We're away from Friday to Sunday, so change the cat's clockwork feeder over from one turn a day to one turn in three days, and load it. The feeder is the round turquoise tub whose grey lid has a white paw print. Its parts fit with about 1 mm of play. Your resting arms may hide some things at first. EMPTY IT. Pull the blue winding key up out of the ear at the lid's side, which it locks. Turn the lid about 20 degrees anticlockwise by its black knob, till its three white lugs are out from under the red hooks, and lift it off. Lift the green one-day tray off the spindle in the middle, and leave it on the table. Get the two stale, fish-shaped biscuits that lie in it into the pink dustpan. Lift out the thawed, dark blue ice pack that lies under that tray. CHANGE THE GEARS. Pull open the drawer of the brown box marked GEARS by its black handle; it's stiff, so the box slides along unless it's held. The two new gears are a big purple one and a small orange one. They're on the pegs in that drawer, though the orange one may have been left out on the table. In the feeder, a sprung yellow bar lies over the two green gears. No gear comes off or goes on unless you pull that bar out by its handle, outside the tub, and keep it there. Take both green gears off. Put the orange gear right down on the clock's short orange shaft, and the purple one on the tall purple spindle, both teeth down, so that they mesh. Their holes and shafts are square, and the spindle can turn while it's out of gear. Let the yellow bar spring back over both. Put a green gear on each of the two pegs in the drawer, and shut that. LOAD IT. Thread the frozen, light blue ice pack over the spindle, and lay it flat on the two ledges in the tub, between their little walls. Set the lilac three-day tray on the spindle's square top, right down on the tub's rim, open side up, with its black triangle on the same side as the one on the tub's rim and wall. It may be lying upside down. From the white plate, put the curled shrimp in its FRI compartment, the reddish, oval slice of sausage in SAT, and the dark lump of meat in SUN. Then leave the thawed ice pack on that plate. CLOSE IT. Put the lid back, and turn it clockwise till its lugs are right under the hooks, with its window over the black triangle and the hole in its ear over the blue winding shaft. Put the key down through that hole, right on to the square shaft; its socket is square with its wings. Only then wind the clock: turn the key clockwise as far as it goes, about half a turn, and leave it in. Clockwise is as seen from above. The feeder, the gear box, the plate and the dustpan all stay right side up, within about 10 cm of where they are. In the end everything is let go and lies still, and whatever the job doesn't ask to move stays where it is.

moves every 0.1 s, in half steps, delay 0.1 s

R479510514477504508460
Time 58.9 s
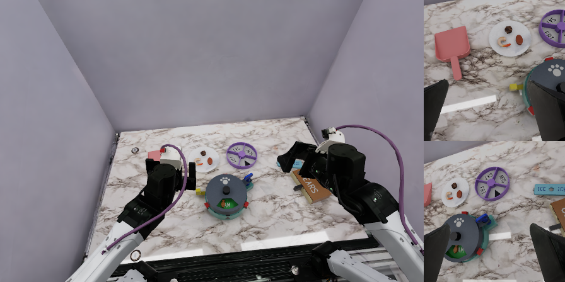C549 R566641349481538591595532506104 L465655347506535593600505492104

R455520530452508518460
R434534545430518526460
R420546549415526533464
R421562534409536533468
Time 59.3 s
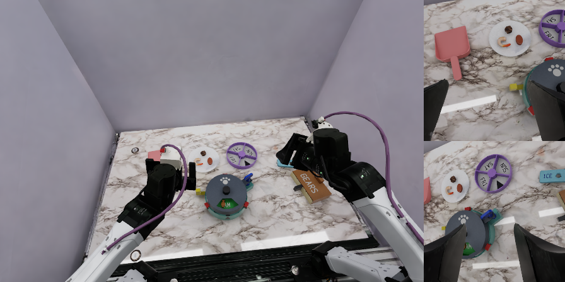C549 R560644356483556581593536495055 L465655347506535593600505492104

R426564518407544530481
R435562507409554527500
R440572501408560520500
R447596492407566510500
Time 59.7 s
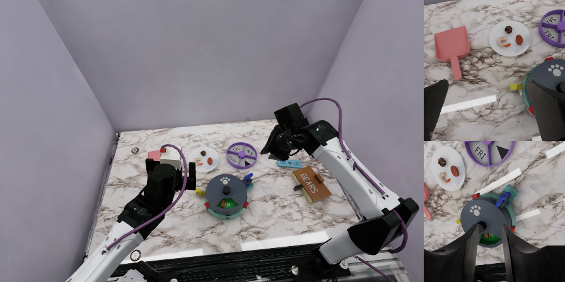C549 R547656365487584552584537461030 L465655347506535593600505492104

R451610484407570504500
R462618473420564497500
R472616470430560492500
R485592469453544492500
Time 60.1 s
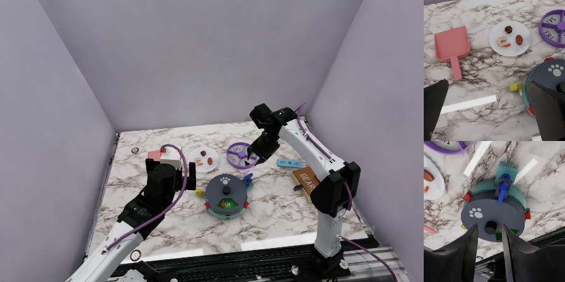C549 R539675367496599515568514428030 L465655347506535593600505492104

R490568477470534496500
R493534483484520499500
R497514486492514499500
R499502492496508500500
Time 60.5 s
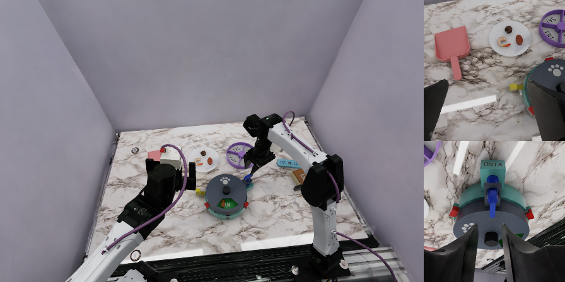C549 R537686365499600500557500418030 L465655347506535593600505492104

R501500492496506498500
R501500488494504498500
R501500488494504498500
R501500490494504498500
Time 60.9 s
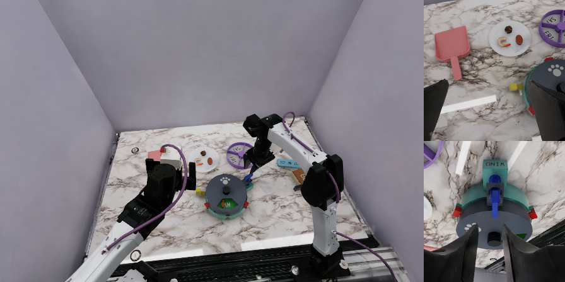C549 R537686365499600501555501416030 L465655347506535593600505492104

R501500490
R503500492
R502500494
hold
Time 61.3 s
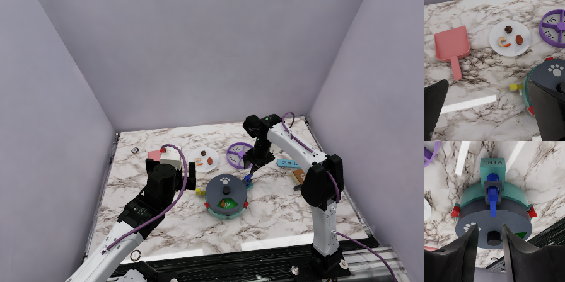C549 R537686364499600499554500416030 L465655347506535593600505492104

hold
hold
R500496504
R498496504
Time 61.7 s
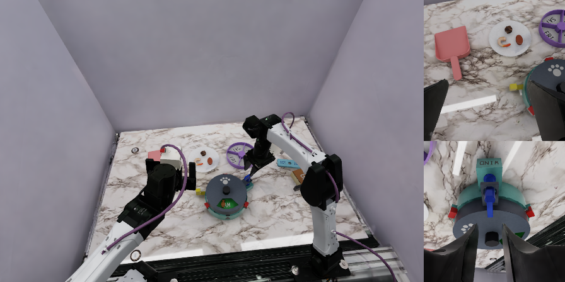C549 R537687364500600498554498416030 L465655347506535593600505492104

R500496504
hold
hold
hold
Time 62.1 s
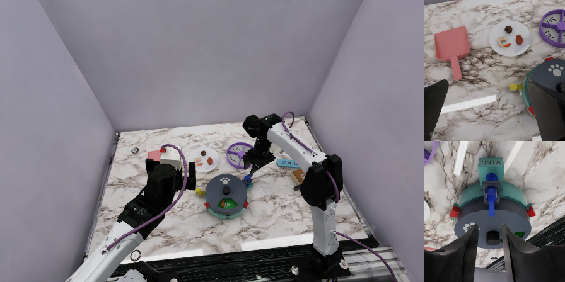C549 R537686364500600498554499416030 L465655347506535593600505492104

hold
R498516502502498502500
R498530504504498502500
R498540504
R498540502
R498530506506498504500
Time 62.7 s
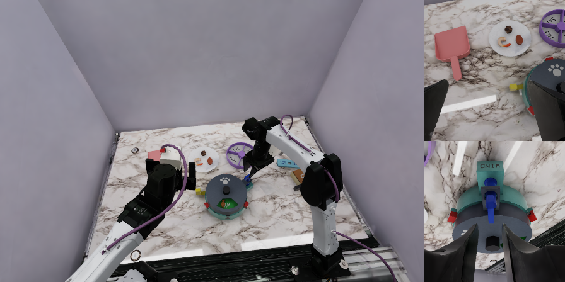C549 R537691364500600497554498416030 L465655347506535593600505492104

R498526506508498505500
R500524502506498502500
R500524500
R500510502506498502500
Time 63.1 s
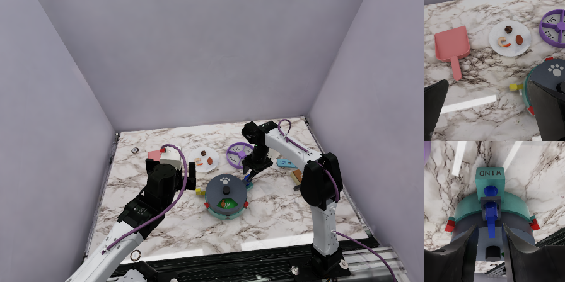C549 R537696364500600497554498416030 L465655347506535593600505492104

R502504502506498502500
R502496502506498502500
R502496500
R502496498
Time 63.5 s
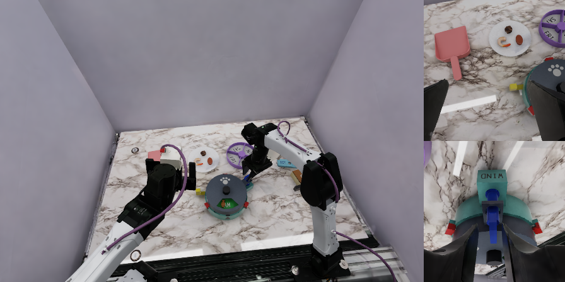C549 R536697364500600498554498416030 L465655347506535593600505492104

R502496496
R502494496
R502490498
R500486502
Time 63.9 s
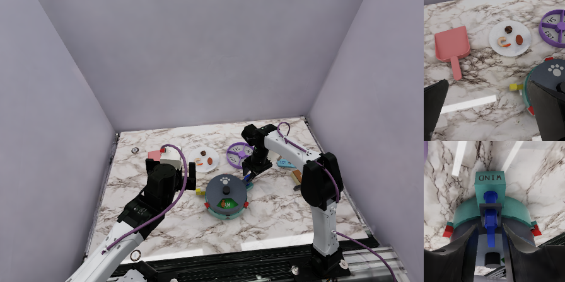C549 R537698364500600498554498416030 L465655347506535593600505492104

R500490502
hold
hold
R502504500
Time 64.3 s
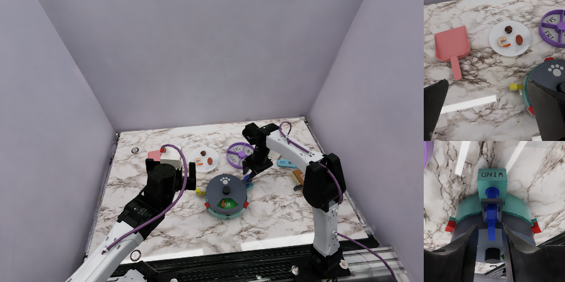C549 R537696364499600500554501416030 L465655347506535593600505492104

R502504500
R502504500498500500470
R500504500498500500470
R500504500498500500480
R498504500498500500493
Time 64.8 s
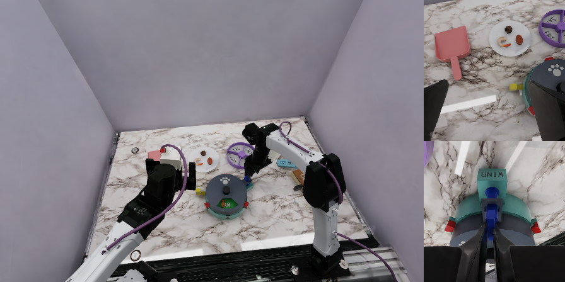C549 R537696364499600500555501416007 L465655347506535593600505492104

R500504500498500500493
R500504500498500500493
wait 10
R500490500
R500478500
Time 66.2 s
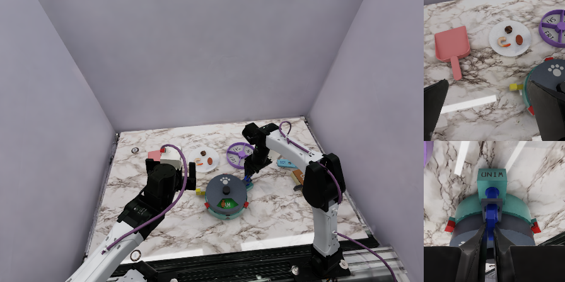C549 R537696364499600500555500416008 L465655347506535593600505492104

R500466500
R500454498
R500446498
R500446498
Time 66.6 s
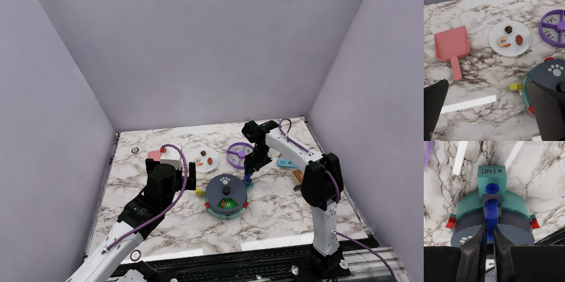C549 R536693364499600499555499416008 L465655347506535593600505492104

R502448496
R504452494
R504466494
R505478492
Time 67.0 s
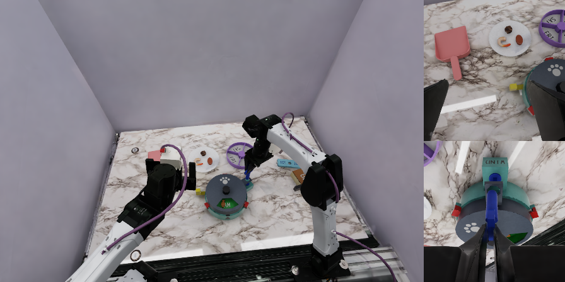C549 R536686365498600500555501416008 L465655347506535593600505492104

R505488492
R504492496
R502490498
R502490500
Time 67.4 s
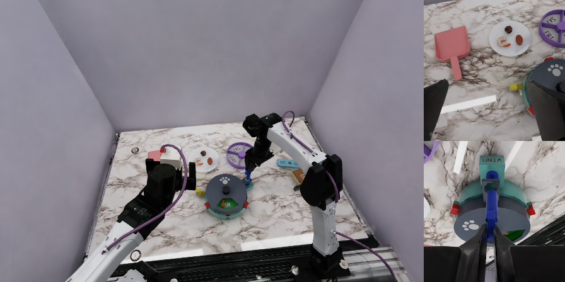C549 R537686364499600498555499416008 L465655347506535593600505492104

R500490500
R500492502
R500492500
R500492500
R502494500
R502494500
R502494500
R500494500
R500494500
R500494500
R500494500
R502494500
R502496500
R502496500
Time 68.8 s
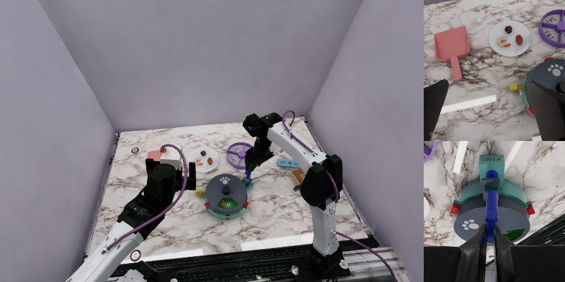C549 R537685364499600498555499416008 L465655347506535593600505492104

hold
hold
hold
R500504500
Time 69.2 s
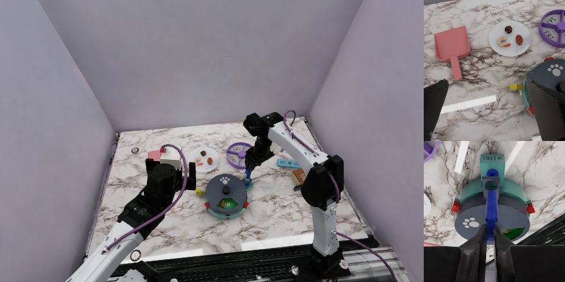C549 R537684364498600499555500416008 L465655347506535593600505492104

R500504500
R513476511500512498493
R526448524500522500493
R556466551500548500493
R586508573496568498493
R593588566484576495493
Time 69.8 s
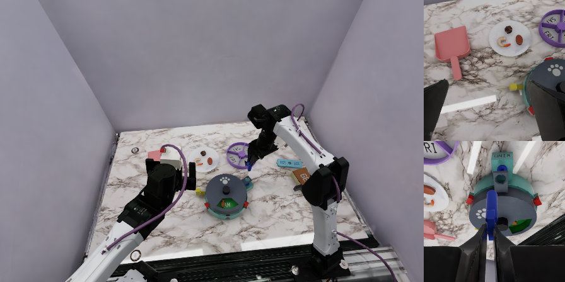C549 R540675369495600506545507411008 L465655347506535593600505492104

R578630557484572497493
R541644540488554497493
R515628539498540500493
R499594540506524502493
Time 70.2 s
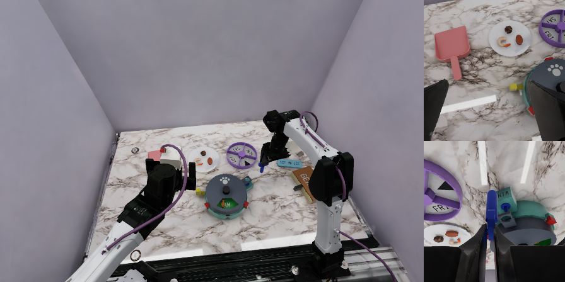C549 R553690374499600497513497401008 L465655347506535593600505492104

R495576534506514502493
R496568524504508502493
R499568516
R499558510
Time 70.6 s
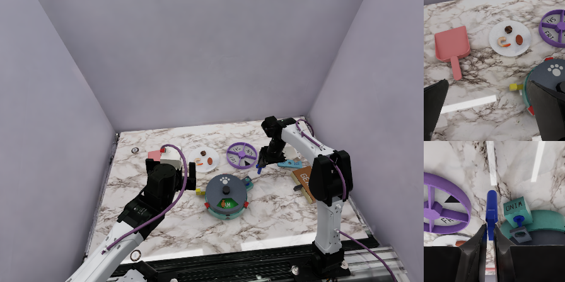C549 R553698377498600501506501400008 L465655347506535593600505492104

R499544508
R499534508
R502534504
R502534500494502499493
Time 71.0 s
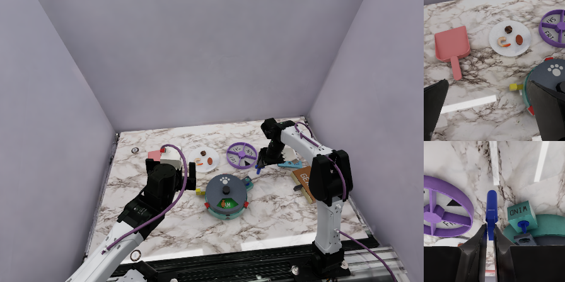C549 R552700379498600503506503400008 L465655347506535593600505492104

R502534498492502499493
R504532496492502499493
R502524498494502499493
R502510498
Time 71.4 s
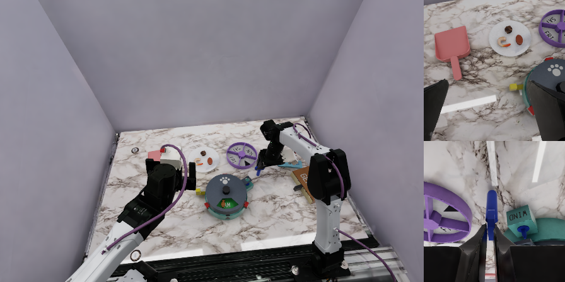C549 R552704378498600500505500400008 L465655347506535593600505492104

hold
R498494500
R498496500
R500496500
R500496500
R500496500
R500496500
R500496500
R500496500
R500496500
R500496500500500500514 L500500500500500500460
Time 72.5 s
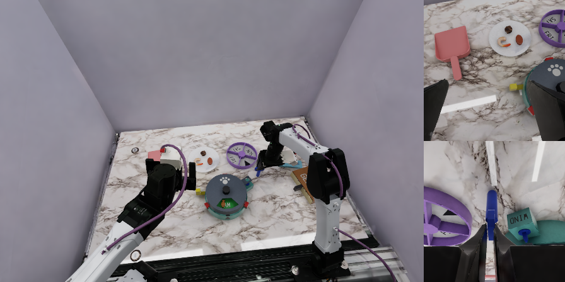C549 R552705379498600500505500400008 L465655347506535593600505492104

R500496500500498500513 L500500500500500500460
R500496500500498500512 L500500500500500500460
L500500500500500500484
L500500500500500500488
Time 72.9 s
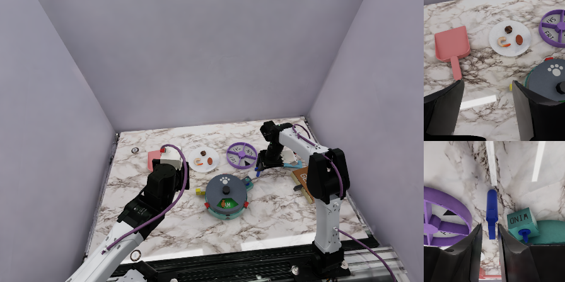C549 R552705379498600500505500400020 L465655347506535593600505492058

hold
hold
hold
hold
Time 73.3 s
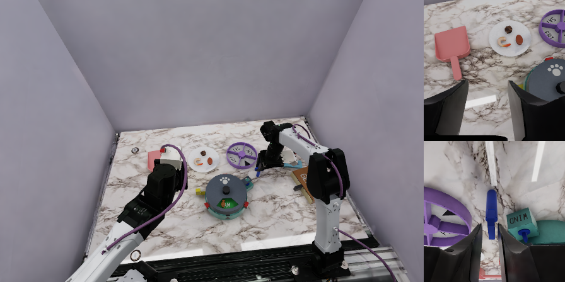C549 R552705378498600499505499400020 L465655347506535593600505492051

R500474502 L530502503488498499500
R500452502 L560506505476496500500
R506430497502494498500 L604514507454490500500
R513418487500488496500 L630520505440484499500
